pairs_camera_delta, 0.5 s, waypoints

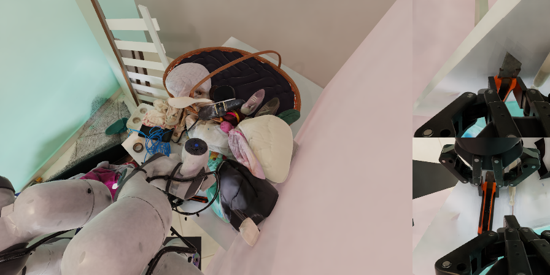R -61 212 847, -9 55 83, 7 -83 56, 0. L -93 286 928, 64 42 64, 15 -89 44, 26. Camera 975, 0 -44 -90

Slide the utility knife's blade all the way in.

R: position x=-82 y=+27 z=+27 rotation rx=+2.7 ry=-10.3 rz=+6.1 grip=-1 | L: position x=-95 y=-17 z=+7 rotation rx=+0.1 ry=-0.1 rz=+0.1 grip=-26
